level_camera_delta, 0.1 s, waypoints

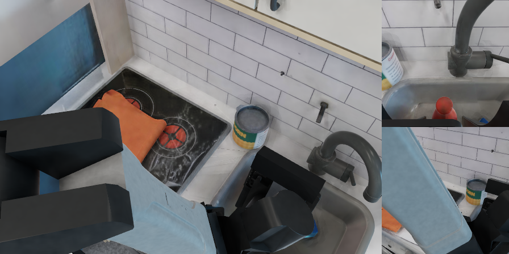R 150 595 260, 53 43 73, 81 0 -59, 54. Camera 638, 0 82 57, 100 0 0

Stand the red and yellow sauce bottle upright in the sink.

R492480490500500501499
